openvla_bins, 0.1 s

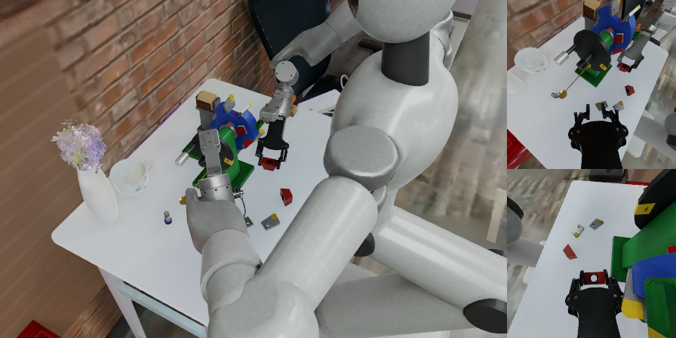R 47 -20 1283, -19 98 7, -96 -20 20, 47. L -75 64 1075, -4 3 100, 97 -23 5, 27. Camera 983, 0 -68 -73

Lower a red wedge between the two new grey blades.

128 128 128 128 128 128 11 128 128 128 128 128 128 98
